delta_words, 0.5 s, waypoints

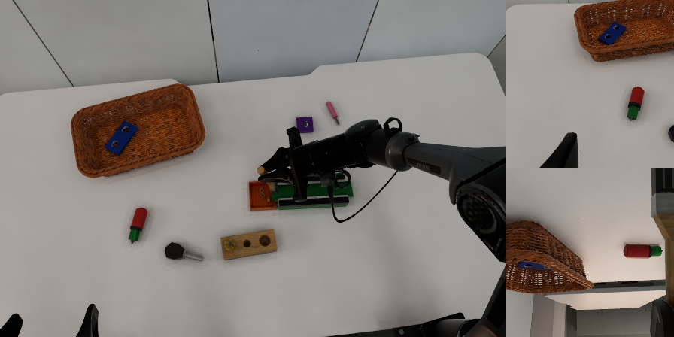R 26 700 278, -79 61 -5, 5 -2 -100, 14. L -276 567 7, -7 52 85, 99 -4 11, 100. Camera 846, 0 92 38, 100 0 0

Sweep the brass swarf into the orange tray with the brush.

R right 12 up 9 away 7 tipaway 7 ccw 3 tipright 2 close 14 L right 0
